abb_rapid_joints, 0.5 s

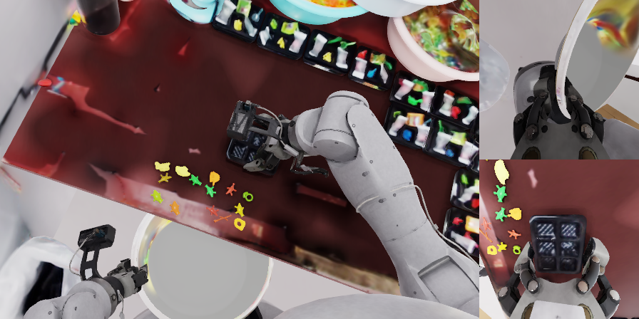R joints -59 -82 59 -80 -69 -39 72, 434 -26 29, 16 40 -90, 93 -36 0, 99. L joints 118 -80 -94 -99 46 -11 -49, 193 208 -79, 33 -46 -83, 13 -85 52, 7. Camera 151 193 854, 29 -21 -93, -6 -98 20
T_ROB_R: MoveAbsJ [-59.4,-81.6,59.2,-80.2,-69.0,-39.1,72.3], vmax, fine, tool0;
T_ROB_R: g_MoveTo 99.5;
T_ROB_L: MoveAbsJ [117.7,-80.0,-93.9,-99.0,46.4,-10.6,-48.8], vmax, fine, tool0;
T_ROB_L: g_MoveTo 7.3;

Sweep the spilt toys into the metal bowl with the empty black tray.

T_ROB_R: MoveAbsJ [-60.4,-79.4,55.1,-80.7,-69.0,-35.9,69.2], vmax, fine, tool0;
T_ROB_R: g_MoveTo 95.9;
T_ROB_L: g_MoveTo 0.0;
